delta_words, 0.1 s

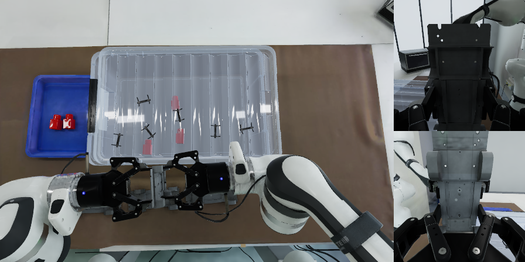R -90 531 -52, -100 0 -9, -9 0 100, 68. L -95 499 -52, 100 0 10, 10 0 -100, 67. Camera 858, 0 99 14, 100 0 0

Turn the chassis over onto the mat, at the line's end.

R right 1 up 1 near 2 close 40 L right 1 tipaway 0 close 40
